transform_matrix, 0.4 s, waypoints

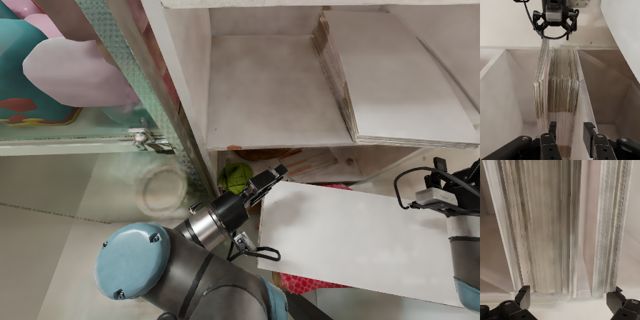R 523 -415 83, 91 -42 1, -1 0 100, 87. L 492 7 49, 57 -82 0, 0 0 -100, 35. Camera 346 110 410, 46 -4 -89, -5 -100 2
right matrix: 0.422 -0.008 0.907 0.523 0.907 0.000 -0.422 -0.415 0.003 1.000 0.007 0.083; gripper: 0.087
left matrix: -0.825 0.000 0.565 0.492 -0.565 0.001 -0.825 0.007 0.000 -1.000 -0.001 0.049; gripper: 0.035

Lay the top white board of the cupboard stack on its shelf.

right matrix: 0.420 -0.005 0.908 0.529 0.908 -0.001 -0.420 -0.364 0.003 1.000 0.005 0.082
left matrix: -0.690 -0.006 0.724 0.559 -0.724 0.003 -0.690 -0.102 0.002 -1.000 -0.007 0.127; gripper: 0.034
